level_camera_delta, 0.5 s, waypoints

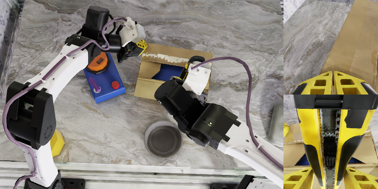R 104 697 293, 5 61 79, 96 20 -21, 35. L -12 761 451, 86 47 18, 20 1 -98, 0. Camera 935, -2 94 35, 100 2 0

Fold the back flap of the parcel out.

R505497498501502501465 L500500500500500500500
